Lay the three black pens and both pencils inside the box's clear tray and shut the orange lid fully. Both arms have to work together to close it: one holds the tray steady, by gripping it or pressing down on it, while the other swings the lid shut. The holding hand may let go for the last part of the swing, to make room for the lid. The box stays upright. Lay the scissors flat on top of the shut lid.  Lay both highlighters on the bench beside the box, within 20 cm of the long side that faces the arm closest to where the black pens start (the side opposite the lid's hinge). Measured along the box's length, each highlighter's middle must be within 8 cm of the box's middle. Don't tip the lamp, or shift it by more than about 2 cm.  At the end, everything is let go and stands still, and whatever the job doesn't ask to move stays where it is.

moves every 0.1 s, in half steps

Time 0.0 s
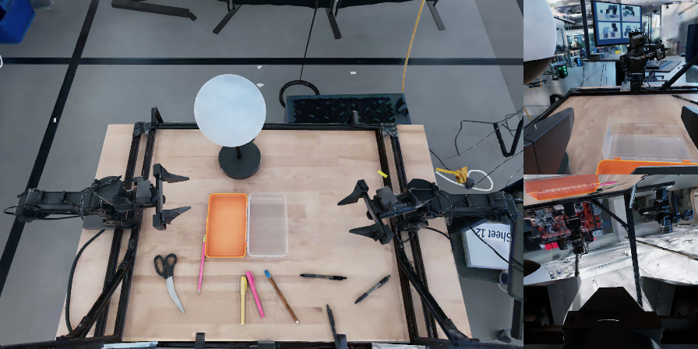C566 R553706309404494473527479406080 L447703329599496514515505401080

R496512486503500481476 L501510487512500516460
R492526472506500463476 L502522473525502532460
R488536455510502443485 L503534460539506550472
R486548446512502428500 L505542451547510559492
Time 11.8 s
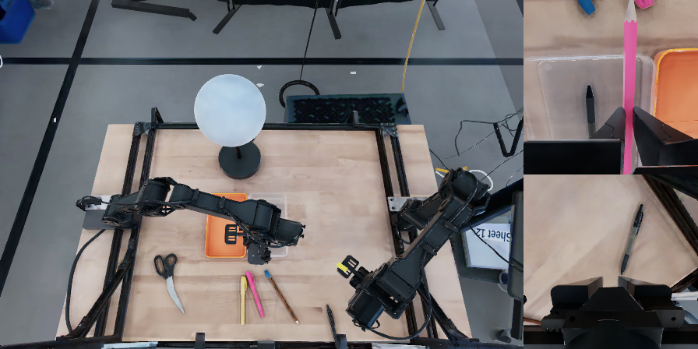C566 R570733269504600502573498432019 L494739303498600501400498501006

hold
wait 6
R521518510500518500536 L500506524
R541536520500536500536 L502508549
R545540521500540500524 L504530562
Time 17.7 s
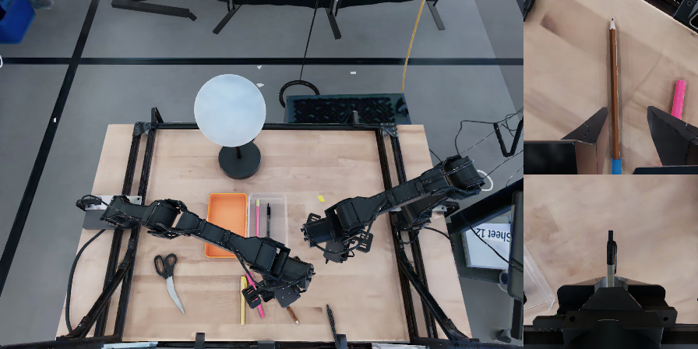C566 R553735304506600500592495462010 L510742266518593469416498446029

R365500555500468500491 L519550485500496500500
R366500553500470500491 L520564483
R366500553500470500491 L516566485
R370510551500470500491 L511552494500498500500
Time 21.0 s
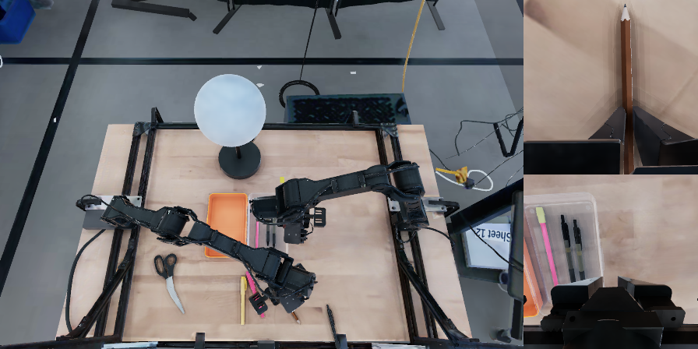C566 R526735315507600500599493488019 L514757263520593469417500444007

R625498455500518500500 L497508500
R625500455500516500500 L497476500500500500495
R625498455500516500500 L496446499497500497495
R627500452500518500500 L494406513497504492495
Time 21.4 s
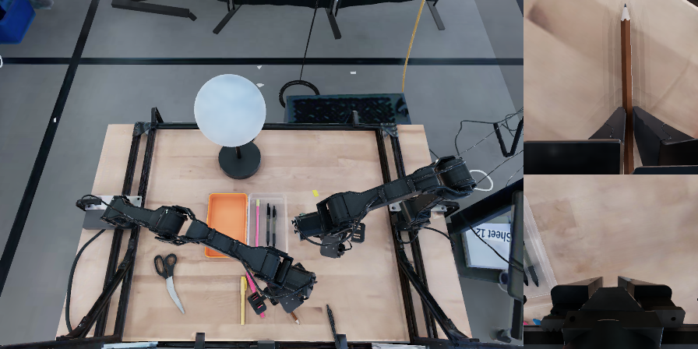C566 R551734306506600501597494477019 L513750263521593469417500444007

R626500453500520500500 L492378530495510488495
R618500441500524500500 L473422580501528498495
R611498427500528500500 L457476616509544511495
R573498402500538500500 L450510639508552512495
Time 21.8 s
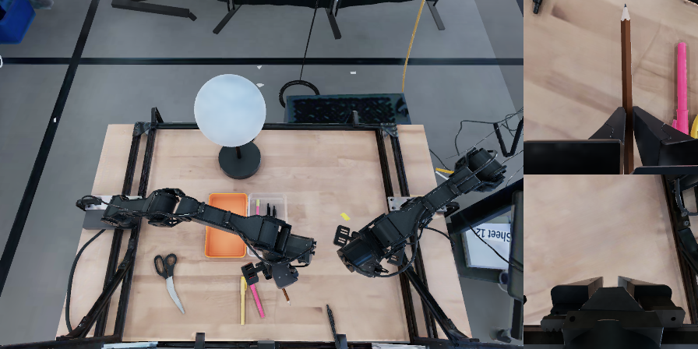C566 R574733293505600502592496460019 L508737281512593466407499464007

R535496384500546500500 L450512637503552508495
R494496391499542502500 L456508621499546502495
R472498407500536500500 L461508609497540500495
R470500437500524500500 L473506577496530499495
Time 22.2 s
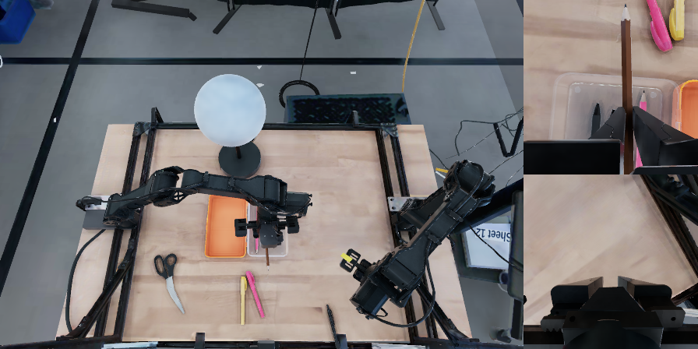C566 R572733273503600502578498437019 L500738304499592461400497494007

R477500456500518500500 L478504555497522500495
R487500481500510500500 L487502524500510500495
R495500493 L498502509
L501500498
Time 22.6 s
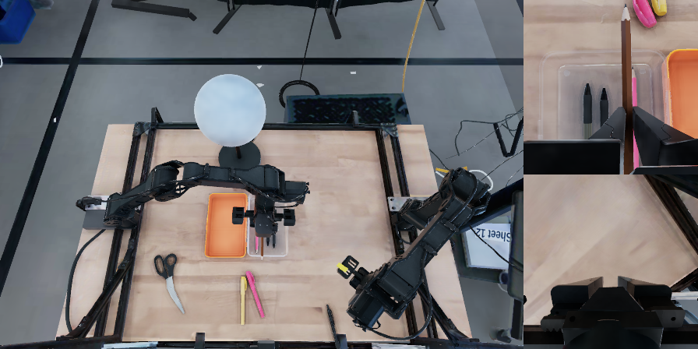C566 R570733268503600501574499432019 L498739309497592460400497501007

hold
hold
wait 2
L499506523
L500508545
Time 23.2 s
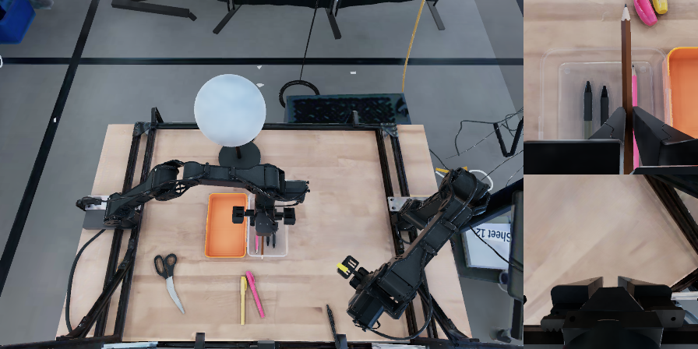C566 R570733268503600502574499432019 L498739311497592460400497500007

L499532555
L501552551
L501562530
L501562511
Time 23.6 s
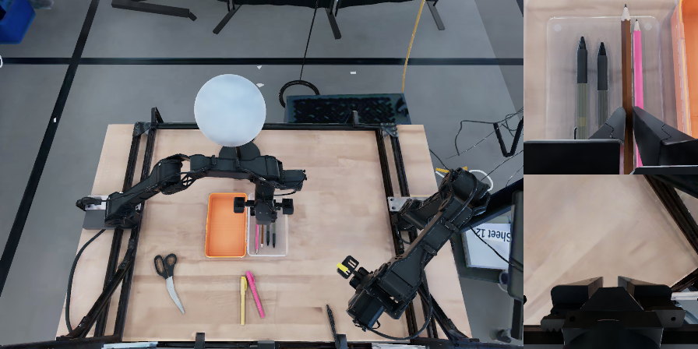C566 R570733268503600502574499432019 L498747319497592460400497500007

L500548497
L500536497
L500516500
L500506500
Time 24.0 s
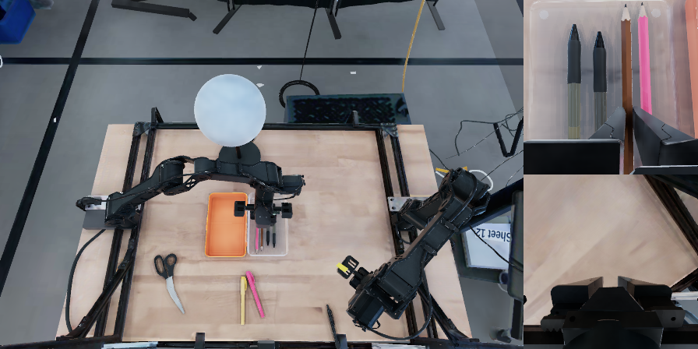C566 R570733268503600502574499432019 L497755319497592460400497501007

hold
hold
R491504486500484500536 L502498501500500500514
R480508474501470498536 L500498500500500500511
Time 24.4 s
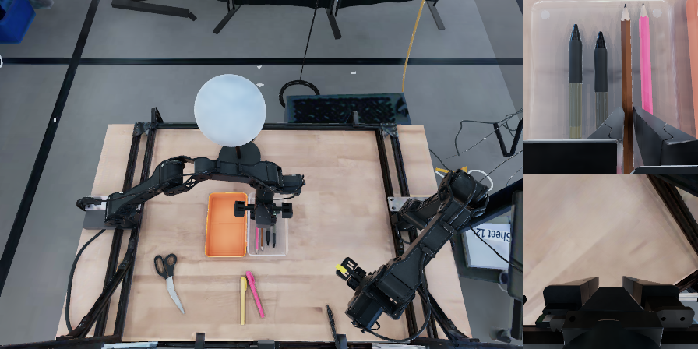C566 R569734267504600502578498437040 L498754319497592460400497501013

R462512456500450500524 L500470500500500500509
R451516444500436500506 L500444500
R446516437500428500500 L497414476497494500500
R447516436500428500500 L494400452494490498500
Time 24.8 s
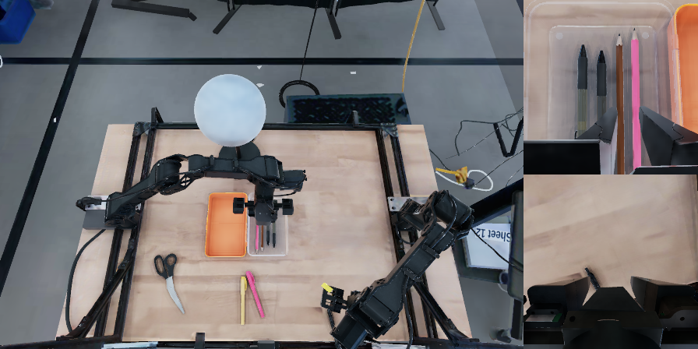C566 R560737257505600503597496476054 L497742317498591459400497498017

R454514444499438502500 L487440409490478496500
R459514453499446502500 L483484376486470495500
R471510467500460500500 L478512361484468497500
R479506476500472500500 L481510364483468496500
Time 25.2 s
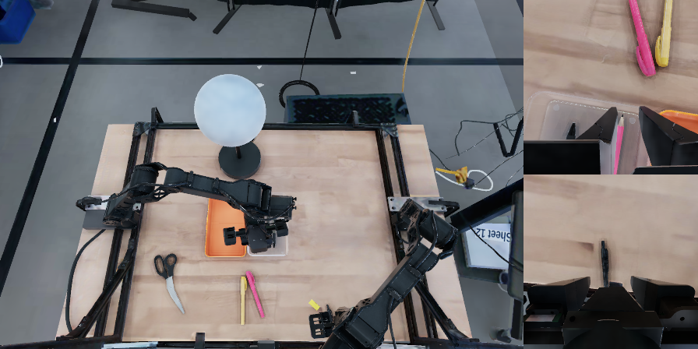C566 R552740249505600504599495511054 L494738293509588453402499479017

R489504488500488500500 L482508381484472497500
R497500495 L483508395484476500500
L488504423489484498500
L491506444490488499500
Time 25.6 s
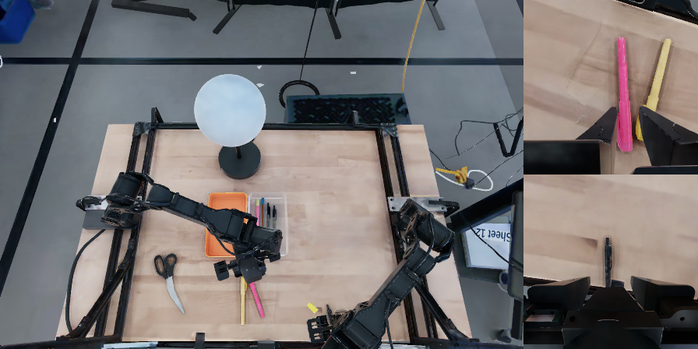C566 R551740248505600504599495514054 L491740275517584449407498465017

L498500475496492499500
L499500492
hold
hold
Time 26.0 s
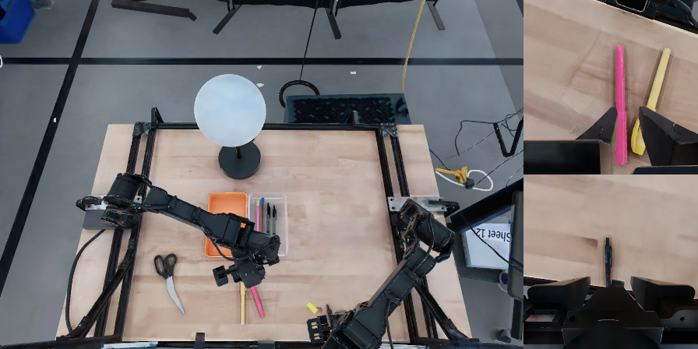C566 R551740248505600504599495514054 L491740272519583448408498461017

hold
L508524485500500500513
L514548472500500500513
L512564468500500500508
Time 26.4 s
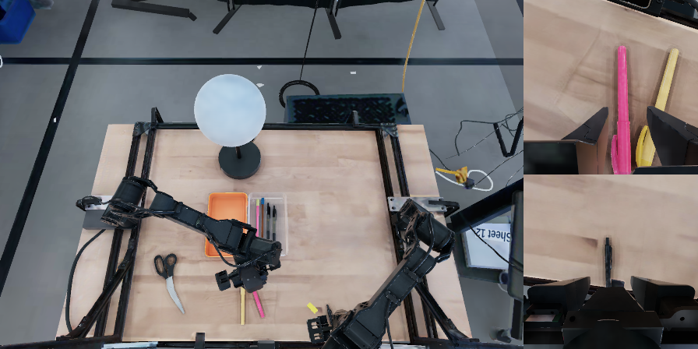C566 R551740248505600504599495514054 L492746269520583448408498462029

L511566472
L506554484
L502540494
L500520500
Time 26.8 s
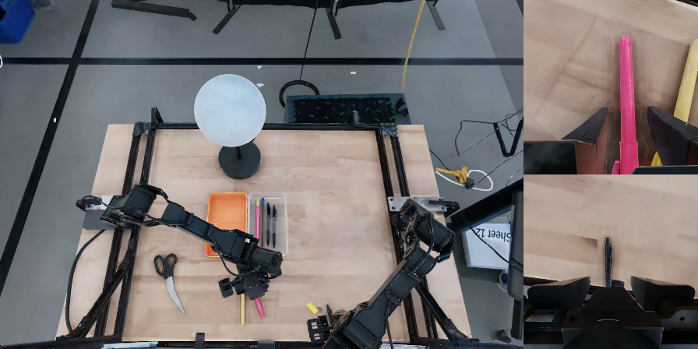C566 R551740248505600504599495514054 L493755266520583448408498462029

L500508500
hold
hold
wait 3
R500526500500500500491 L500500500500500500471
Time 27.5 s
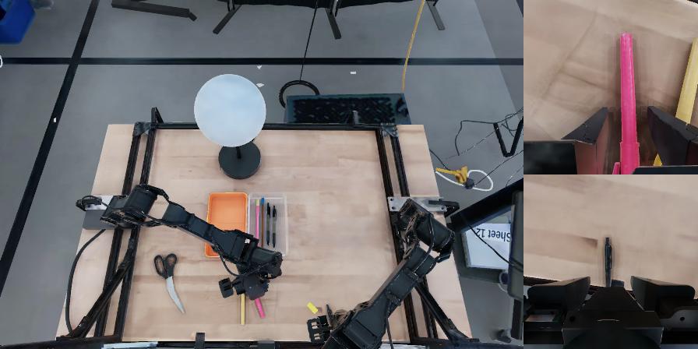C566 R551741248505600504599495514053 L493756266520583448408498462024

R500552503500500500491 L500500500500500500471
R502566504500500500494 L498502499500500500483
R502564504 L498502499500500500492
R500550503 L500470500500500500492
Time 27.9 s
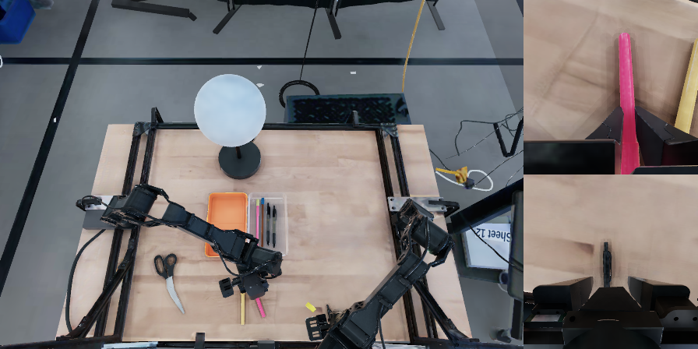C566 R552753249505600503599495514047 L493756266520583448408498462009

R502538501 L499438502499500502492
R501518498 L514400515502492501492
R500506500 L526382528505484504492
L557420568508462507492
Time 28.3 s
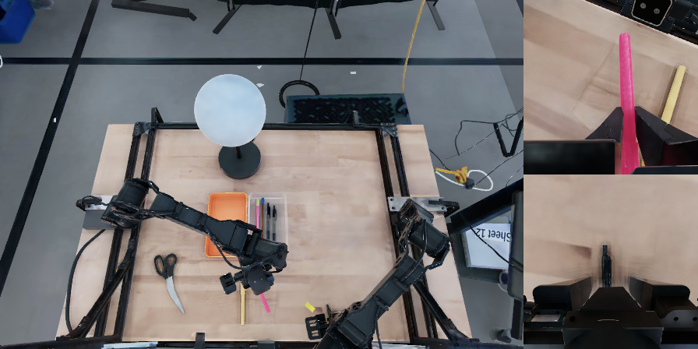C566 R552756249505600504599495514047 L497738270522585452411497454009

L582468601510446506492
L593498618509436508492
L594500617509436505492
L594496614504436501492
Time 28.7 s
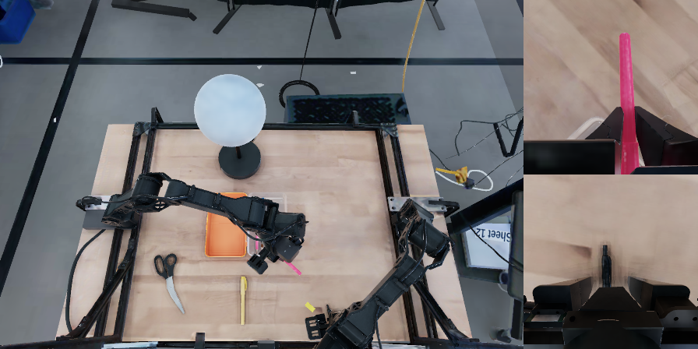C566 R552756249505600504599495514047 L514736290534589468434498425009

L593500616504436498492
L593498618501436493492
L594498617498436490492
L591514611495440485492
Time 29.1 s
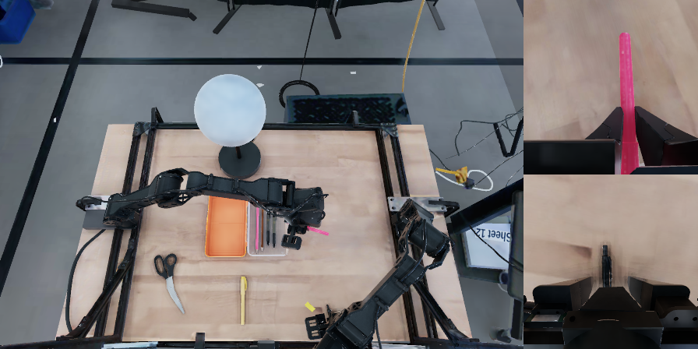C566 R552756249505600504599495514047 L535737316548587491479502402009

L588526609494442476492
L554564566496466489492
L520592526499486502492
L503584500
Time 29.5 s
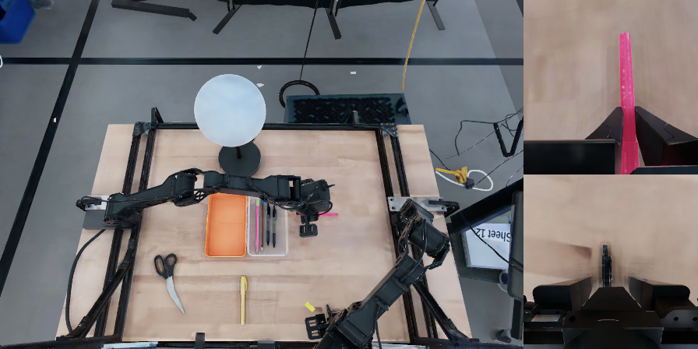C566 R552756249505600504599495514047 L543749328554584501500502400009

L500562497
L502526501
L500506500
hold
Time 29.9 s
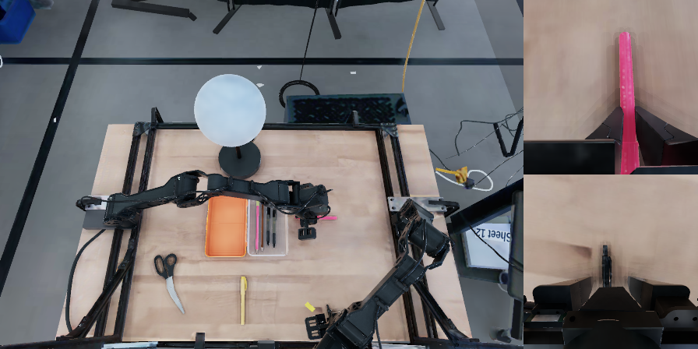C566 R552756249505600504599495514047 L543757327554584501500502400009

hold
R500500500500500500460 L500500500499500502522
R502502501501500498460 L500500500499500502522
R499500502500500500466 L500500500500500500517
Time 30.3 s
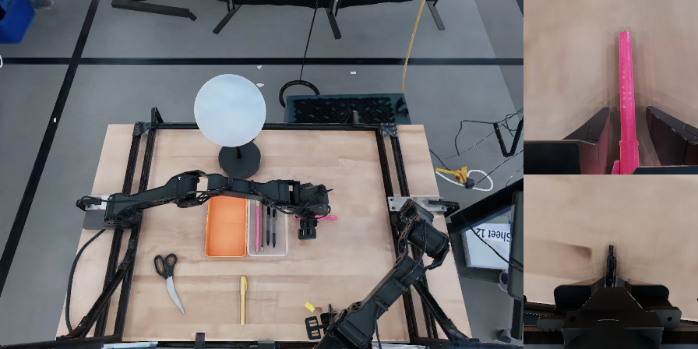C566 R552756249505600504599495514013 L543757327554584501500501400029

R498500499500500500485
R500502500500500500488 L500472500
R501500498500500500488 L500446500
R502470501500500500488 L486408495502504501500
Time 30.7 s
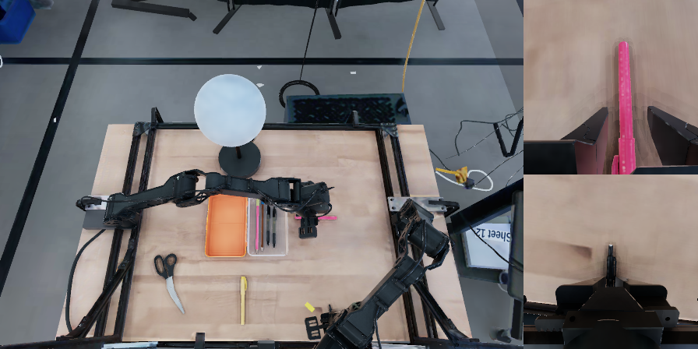C566 R552756249505600504599495514012 L543752327553585501500501400030

R500440500 L471386491503508500500
R497404516 L426426475503518505500
R495386533 L388472464504528511500
R490424581500506500490 L368504456505532512500
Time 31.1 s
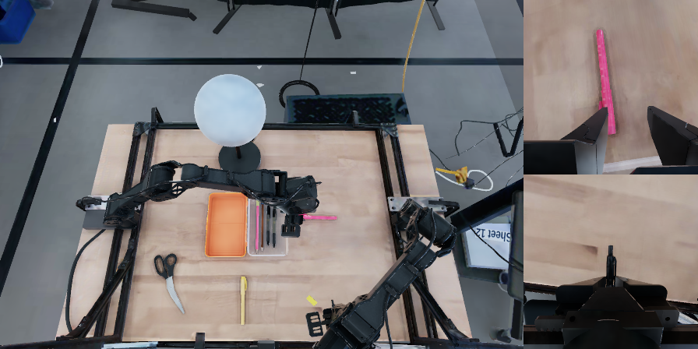C566 R551738254505600503599495513012 L527737323549587496486503401030

R487474621500510500490 L370502458506530511500
R478506640500510500490 L371500456505532510500
R471506639500508500490 L370504458503532508500
R455506633500508500490 L371504459502532507500
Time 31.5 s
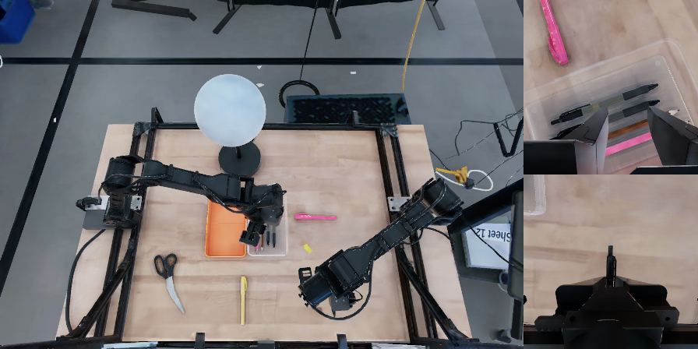C566 R546737280506600502600493506012 L500737314541590488465503407030

R445508630500508500490 L371502459502532507500
R432506624502508501490 L372500455500536506500
R423506619502508501490 L372502455500536506500
R414506611500508500490 L387506441499546504500
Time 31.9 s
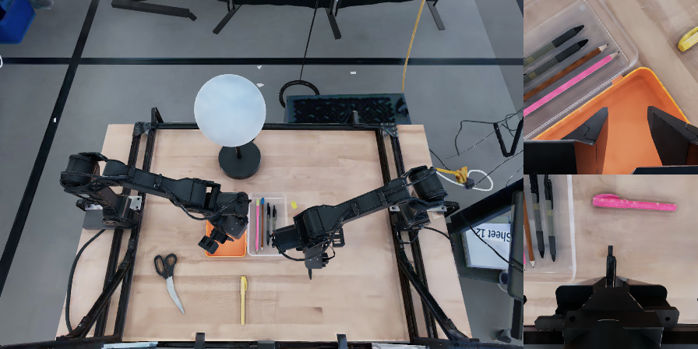C566 R532738305507600501600493500012 L475736305533592478443501418030

R409506607499508502490 L401508424498558506500
R417506595 L452508413495568503500
R428504583500504500490 L494506407492570501500
R449504559 L540506405487570497500
